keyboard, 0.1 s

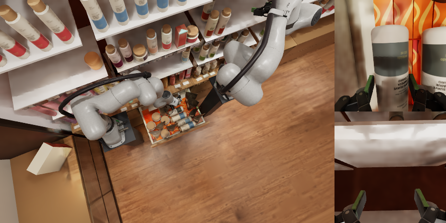R 549 727 838, -33 53 78, -92 1 -39, 91. L 35 1445 442, 15 99 6, 38 0 -92, 67. Camera 1120, 0 97 25, 100 1 0

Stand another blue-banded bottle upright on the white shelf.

-
